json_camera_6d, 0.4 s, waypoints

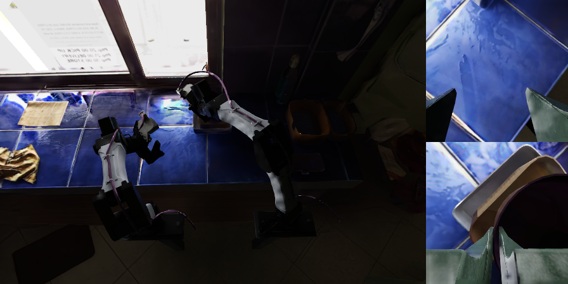R -44 -117 1049, -35 -8 93, 63 -76 17, 6. L -223 15 942, 63 -18 75, 65 66 -39, 85. Camera 983, -1 -48 -88
{"right": {"position": [-0.044, -0.117, 1.049], "rotation": [-0.695, -0.644, -0.320, 0.626, -0.761, 0.172], "gripper": 0.006}, "left": {"position": [-0.223, 0.015, 0.942], "rotation": [0.425, -0.734, -0.530, 0.649, 0.655, -0.387], "gripper": 0.085}}

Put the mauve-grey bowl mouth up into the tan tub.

{"right": {"position": [-0.044, -0.103, 1.072], "rotation": [-0.703, -0.646, -0.296, 0.625, -0.761, 0.177], "gripper": 0.000}, "left": {"position": [-0.223, 0.014, 0.943], "rotation": [0.417, -0.738, -0.531, 0.654, 0.649, -0.389], "gripper": 0.084}}
